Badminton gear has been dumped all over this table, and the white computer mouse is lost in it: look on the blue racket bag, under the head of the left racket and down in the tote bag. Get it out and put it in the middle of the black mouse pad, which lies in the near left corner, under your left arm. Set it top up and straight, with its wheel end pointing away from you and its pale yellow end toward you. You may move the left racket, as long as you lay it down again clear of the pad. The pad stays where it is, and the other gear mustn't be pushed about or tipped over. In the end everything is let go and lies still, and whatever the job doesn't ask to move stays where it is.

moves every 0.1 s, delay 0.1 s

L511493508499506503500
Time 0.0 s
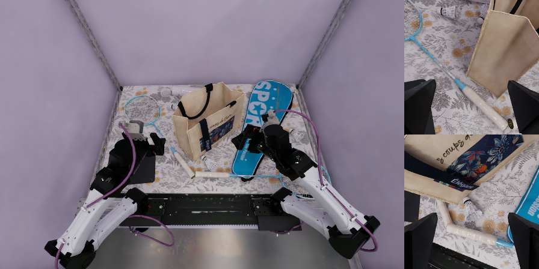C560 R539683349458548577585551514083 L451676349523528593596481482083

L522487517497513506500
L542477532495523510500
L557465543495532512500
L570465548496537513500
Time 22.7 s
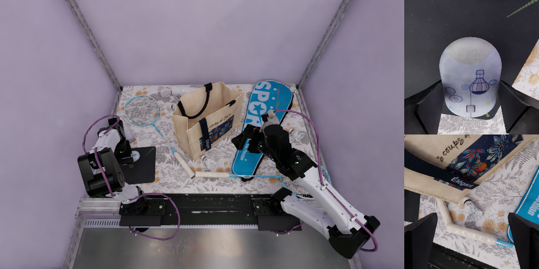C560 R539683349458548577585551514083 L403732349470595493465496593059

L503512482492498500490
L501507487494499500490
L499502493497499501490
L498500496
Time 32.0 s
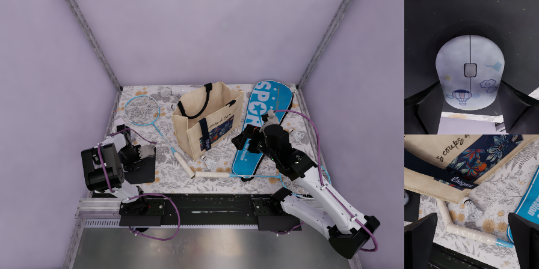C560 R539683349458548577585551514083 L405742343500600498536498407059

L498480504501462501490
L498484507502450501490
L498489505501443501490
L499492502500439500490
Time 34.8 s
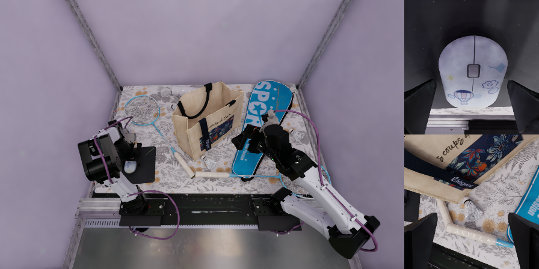C560 R539683349458548577585551514083 L405742345501600498600499504083

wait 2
L499486501505501501500
L499473502510501501500
L499455502517501501500
L500442501521501501500
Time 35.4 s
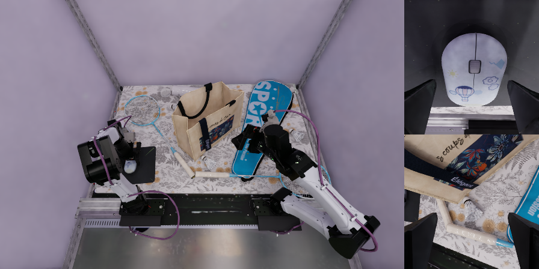C560 R539683349458548577585551514083 L404739346499600502600501505083

L503445498520502500500
L506454496516504498500
L507469497510504497500
L506477499507504497500
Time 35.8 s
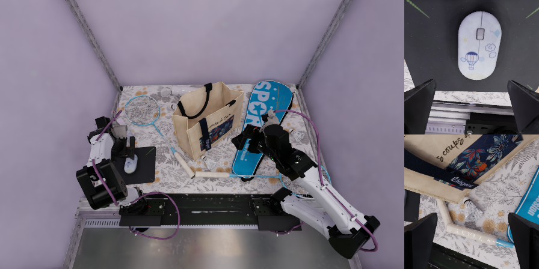C560 R539683349458548577585551514083 L403723346495597523600503508083

L505484502505504497500
L503487505505504498500
L502488506505504499500
L501489506505504499500
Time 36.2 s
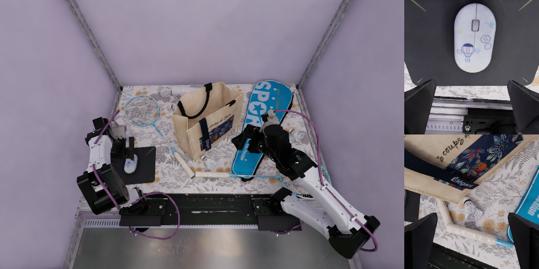C560 R539683349458548577585551514083 L404721344498597524600501507083

L501489507505504500500
L500489507505503500500
L500490507505503500500
L500494505503502500500
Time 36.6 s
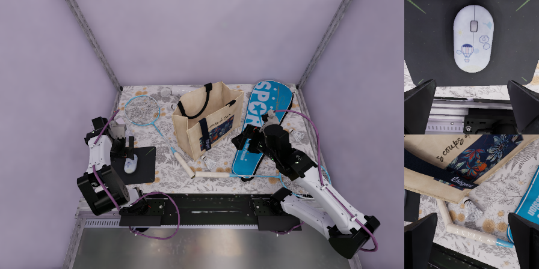C560 R539683349458548577585551514083 L404719345498596527600500505083

L501498502
hold
hold
hold
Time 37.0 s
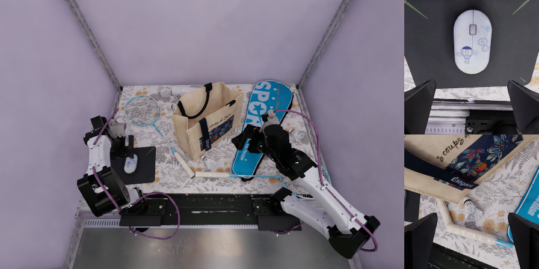C560 R539683349458548577585551514083 L404718346499596529600500504083

hold
hold
hold
hold
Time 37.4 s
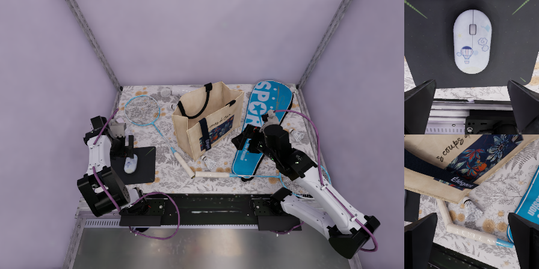C560 R539683349458548577585551514083 L404718346499596529600500504083

hold
hold
hold
hold
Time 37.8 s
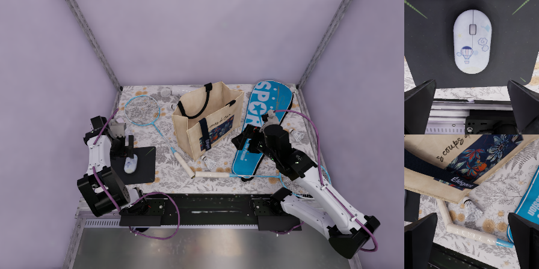C560 R539683349458548577585551514083 L404718346499596529600500504083

hold
hold
hold
hold
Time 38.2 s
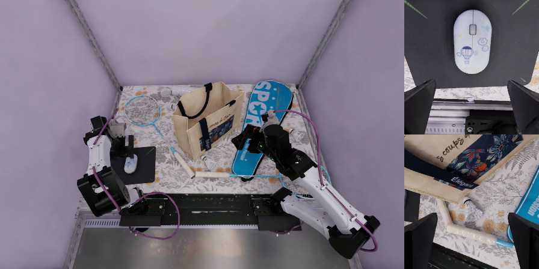C560 R539683349458548577585551514083 L404718346499596529600500504083

done
